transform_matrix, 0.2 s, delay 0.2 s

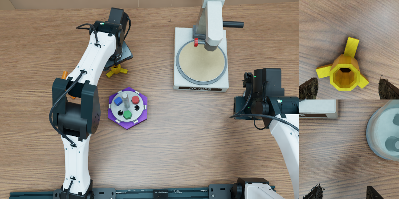R 263 -265 124, 31 -4 -95, -6 -100 2, 42. L 473 154 63, 17 7 -98, 46 -89 2, 61. Camera 26 45 903, 33 -1 -94, -3 -100 1
right matrix: 0.950 -0.062 0.306 0.263 -0.051 -0.998 -0.042 -0.265 0.308 0.024 -0.951 0.124; gripper: 0.042
left matrix: 0.873 0.457 0.171 0.473 0.452 -0.889 0.068 0.154 0.184 0.018 -0.983 0.063; gripper: 0.061

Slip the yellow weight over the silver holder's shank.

right matrix: 0.950 -0.062 0.305 0.263 -0.052 -0.998 -0.042 -0.265 0.307 0.024 -0.951 0.124
left matrix: 0.877 0.458 0.145 0.473 0.452 -0.889 0.077 0.158 0.164 -0.002 -0.986 0.032; gripper: 0.062
